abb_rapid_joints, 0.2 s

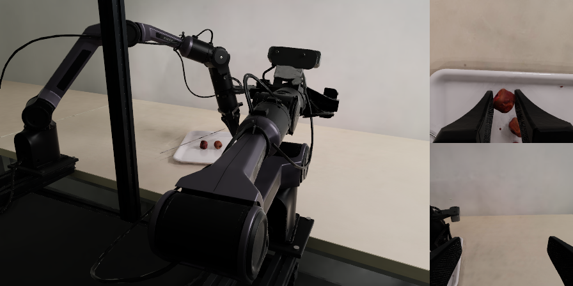R joints -2 0 -1 3 10 0, 188 -278 227, 99 12 -9, 12 -99 -7, 100. L joints -42 132 -107 -8 56 28, 379 -50 55, 12 -25 -96, -90 -44 1, 24. Camera -515 -461 380, 83 44 -35, 48 -88 0
T_ROB_R: MoveAbsJ [-1.9,0.0,-1.1,3.5,10.4,0.3], vmax, fine, tool0;
T_ROB_R: g_MoveTo 99.8;
T_ROB_L: MoveAbsJ [-42.5,131.5,-106.9,-7.7,55.6,28.0], vmax, fine, tool0;
T_ROB_L: g_MoveTo 24.2;

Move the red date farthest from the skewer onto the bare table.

T_ROB_L: MoveAbsJ [-42.3,131.0,-107.3,-7.2,56.4,27.2], vmax, fine, tool0;
T_ROB_L: g_MoveTo 21.6;
